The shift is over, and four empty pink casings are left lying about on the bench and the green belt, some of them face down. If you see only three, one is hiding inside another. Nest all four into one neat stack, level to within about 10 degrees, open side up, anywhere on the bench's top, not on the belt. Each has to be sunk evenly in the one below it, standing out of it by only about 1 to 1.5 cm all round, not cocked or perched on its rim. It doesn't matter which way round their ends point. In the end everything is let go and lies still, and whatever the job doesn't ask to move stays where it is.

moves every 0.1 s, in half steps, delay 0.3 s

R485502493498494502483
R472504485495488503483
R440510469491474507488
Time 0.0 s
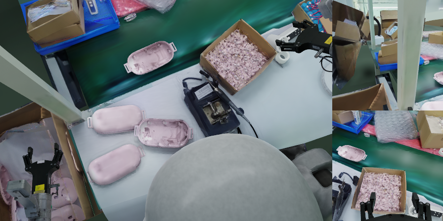C577 R587704353443561555569499573070e633702248 L411732277486528595599500514069e476712158

R418516457488462508500e530458513
R401520450486456508500e536446525
R400530446483456505500
R396532445484464501500
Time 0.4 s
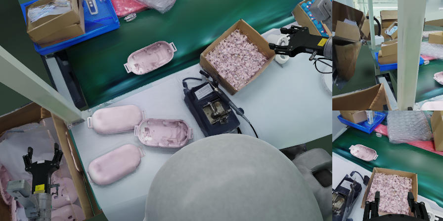C577 R573705346429559537551508586054e636698252 L411732277486528595599500514069e476712158

R396534447485472495500
R392538445486482489500e507470552
R392542445489488484500e502474557
R395548441487488481500
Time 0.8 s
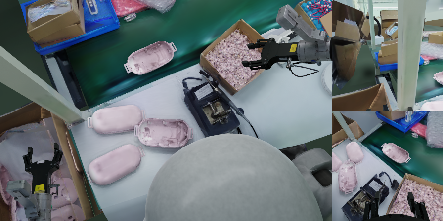C577 R554711336423562515532518593054e638692259 L411732277486528595599500514069e476712158

R394542443489490484500
R394538447491490482500
R388534446491490484500e452494601
R389532450491490484500
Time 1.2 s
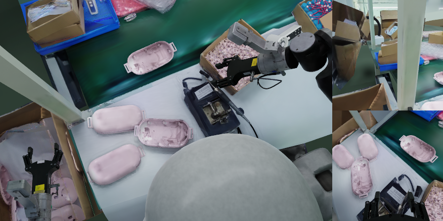C577 R534722325431572504530524593054e636690272 L411732277486528595599500514069e476712158

R400542454492490478500e435466617
R432546448499486471500e430454610
R459542444506482465500
R512542441516474452500
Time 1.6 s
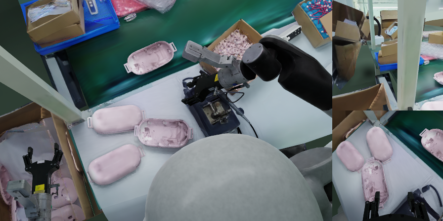C577 R513731313440579492528530591054e625689290 L411732277486528595599500514069e476712158

R548544433522468445500
R568542439524468445500
R563538440521468449500
R544526459516478464500
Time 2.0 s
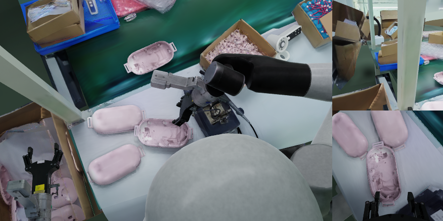C577 R514742299471595491521516597054e611678307 L411732277486528595599500514069e476712158

R525516474512484478500e434446531
R510508488506492489500e462460518
R502500498503496496500
hold
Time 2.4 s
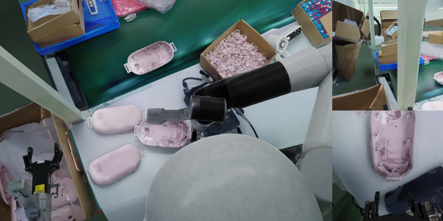C577 R524748289498600499508502600054e599668316 L411732277486528595599500514069e476712158

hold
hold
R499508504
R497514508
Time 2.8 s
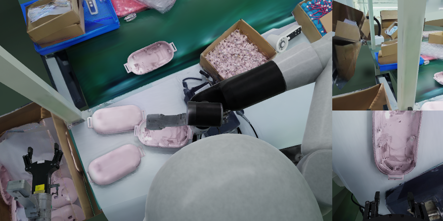C577 R525748289500600500506500600054e596664318 L411732277486528595599500514069e476712158

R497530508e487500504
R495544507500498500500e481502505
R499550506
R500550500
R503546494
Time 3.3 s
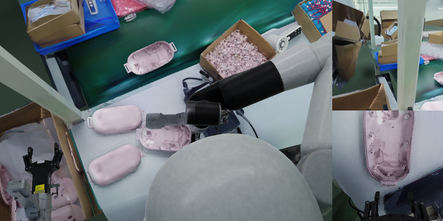C577 R523754291499600500505500600054e595666318 L411732277486528595599500514069e476712158

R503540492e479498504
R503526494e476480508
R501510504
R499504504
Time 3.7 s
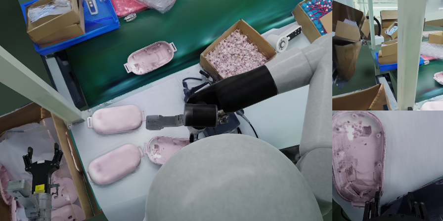C577 R523763290499600499506501600054e593669318 L411732277486528595599500514069e476712158

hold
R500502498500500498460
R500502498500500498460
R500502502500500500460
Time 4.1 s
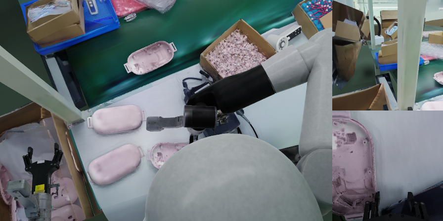C577 R523764291500600500505500600054e591667318 L411732277486528595599500514069e476712158

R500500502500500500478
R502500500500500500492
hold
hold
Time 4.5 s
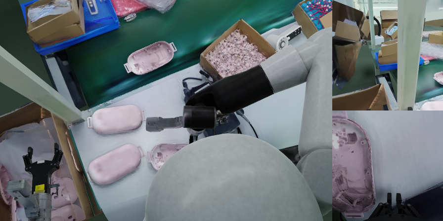C577 R523764291500600500505500600000e590667319 L411732277486528595599500514069e476712158

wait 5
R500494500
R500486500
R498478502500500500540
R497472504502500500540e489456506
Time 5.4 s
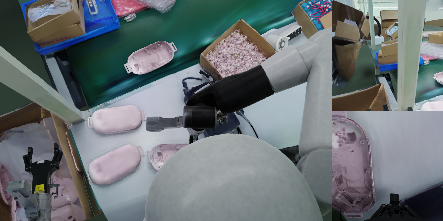C577 R524764291500600500505500600000e590666319 L411732277486528595599500514069e476712158

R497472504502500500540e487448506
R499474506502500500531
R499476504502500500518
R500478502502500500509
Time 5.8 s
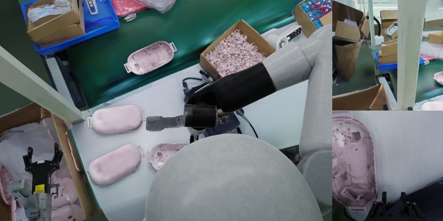C577 R524759290500600499505501600041e590662319 L411732277486528595599500514069e476712158

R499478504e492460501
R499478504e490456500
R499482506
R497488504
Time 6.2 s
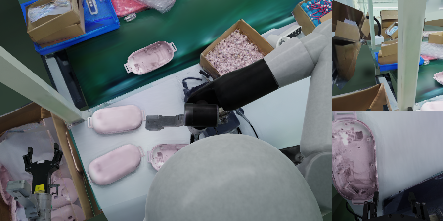C577 R524755290500600499506501600058e589656319 L411732277486528595599500514069e476712158

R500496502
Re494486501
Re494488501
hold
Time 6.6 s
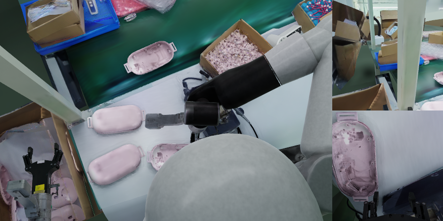C577 R524753291500600500505500600058e588651319 L411732277486528595599500514069e476712158

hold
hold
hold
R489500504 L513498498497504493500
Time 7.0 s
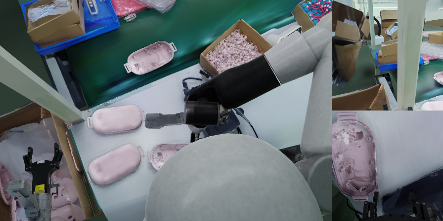C577 R524753291500600500505500600058e587650319 L411732277486528595599500514069e475712158

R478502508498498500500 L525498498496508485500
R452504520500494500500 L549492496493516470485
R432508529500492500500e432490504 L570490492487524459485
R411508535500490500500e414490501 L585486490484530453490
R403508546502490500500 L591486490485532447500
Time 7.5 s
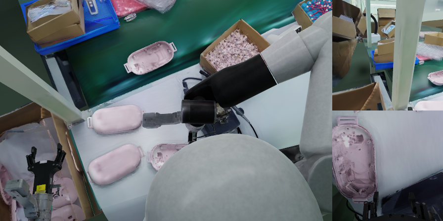C577 R519753293500600500503500600058e582650320 L417732277496532595599487508065e473711157

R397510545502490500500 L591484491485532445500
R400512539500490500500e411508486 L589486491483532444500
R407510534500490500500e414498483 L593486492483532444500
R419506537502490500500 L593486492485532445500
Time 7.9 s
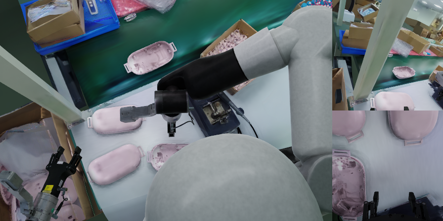C577 R501755301500600500496500600058e567651319 L436729274531537588586450491055e465710156

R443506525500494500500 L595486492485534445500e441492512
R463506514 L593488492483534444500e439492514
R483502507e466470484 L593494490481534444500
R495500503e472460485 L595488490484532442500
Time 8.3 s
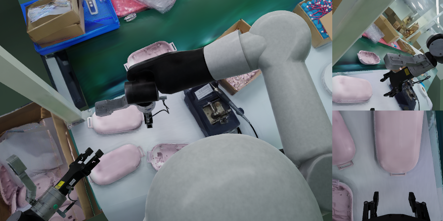C577 R485756307500600500489500599058e554651317 L456725273564525573554418481055e455710159

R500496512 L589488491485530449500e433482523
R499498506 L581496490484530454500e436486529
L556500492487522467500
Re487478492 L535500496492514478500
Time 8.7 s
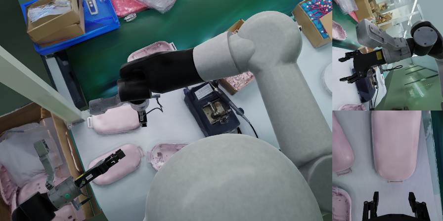C577 R483757308500600499489501599058e549648314 L475721271584501554512402483055e445709163

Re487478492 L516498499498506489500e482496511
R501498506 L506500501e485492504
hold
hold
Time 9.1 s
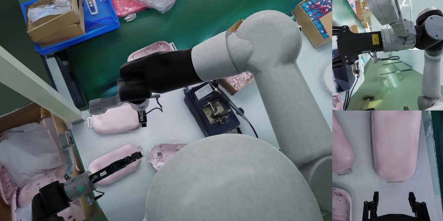C577 R483757308500600499489501599058e548647314 L484721270589489544493401489055e439708167

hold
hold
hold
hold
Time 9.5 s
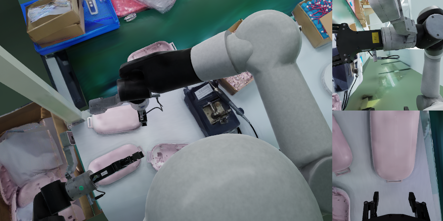C577 R483757308500600500489500599058e547646313 L484721269589489544494401489055e437707167

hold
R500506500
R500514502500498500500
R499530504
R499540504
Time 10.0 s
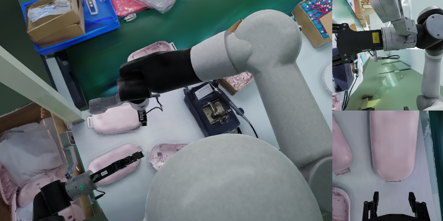C577 R483757308500600499489501599058e547646313 L484721270589489544494401489055e437707167

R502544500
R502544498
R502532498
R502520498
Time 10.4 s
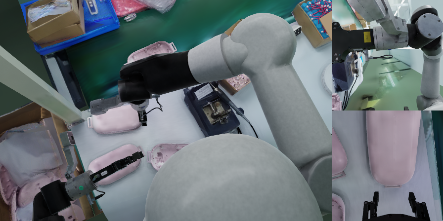C577 R482763309500600500488500599058e545649313 L484721270589489544494401489055e437707167

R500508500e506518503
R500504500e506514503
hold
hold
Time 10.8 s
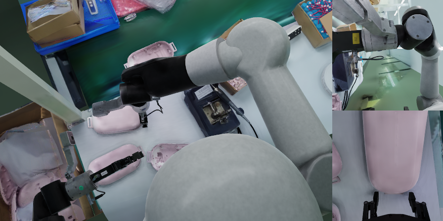C577 R483768309500600500488500599058e545653313 L484721270589489544494401489055e437707167

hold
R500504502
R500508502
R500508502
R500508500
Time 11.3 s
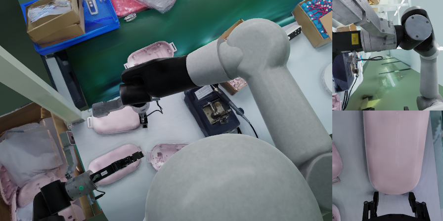C577 R482768308500600499488501599058e545654313 L484721270589489544494401489055e437707167

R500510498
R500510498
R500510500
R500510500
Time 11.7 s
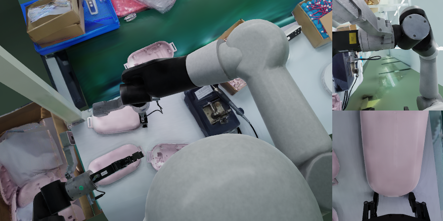C577 R482770309500600500488500599058e545655313 L484721270589489544494401489055e437707167

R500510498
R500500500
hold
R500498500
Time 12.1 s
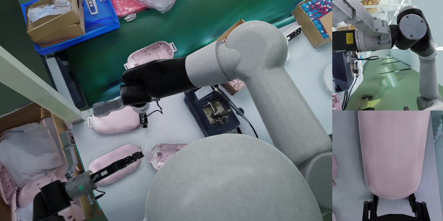C577 R482771309500600500489500599059e545656313 L484721270589489544494401489055e437707167

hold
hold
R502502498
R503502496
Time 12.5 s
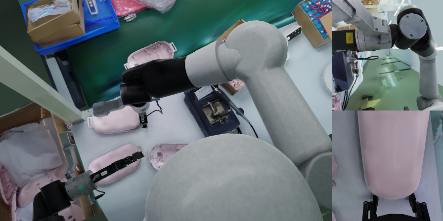C577 R482771309500600499488501599059e545656313 L484721270589489544494401489055e437707167

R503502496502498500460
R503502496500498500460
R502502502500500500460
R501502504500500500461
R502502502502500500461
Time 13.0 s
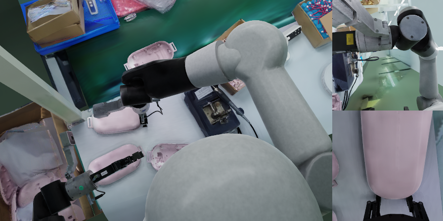C577 R482771308500600500487500599040e545656313 L484721270589489544494401489055e437707167

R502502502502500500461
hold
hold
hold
